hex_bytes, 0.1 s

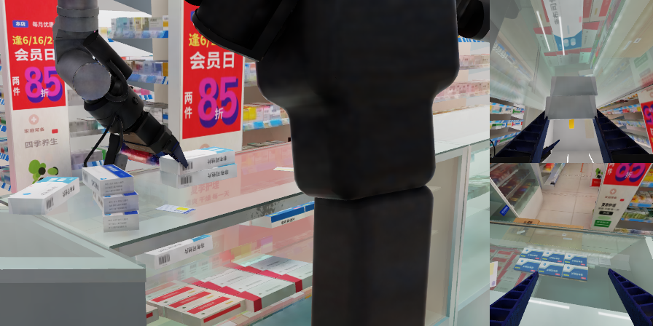R 343 87 1511, -68 55 49, 58 -1 82, 103. L -147 247 1169, 48 73 49, -71 0 70, 61. Camera 297, 0 21 98, 100 0 0

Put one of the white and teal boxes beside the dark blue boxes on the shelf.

8008008008008008000007C57F37AE80080080078E
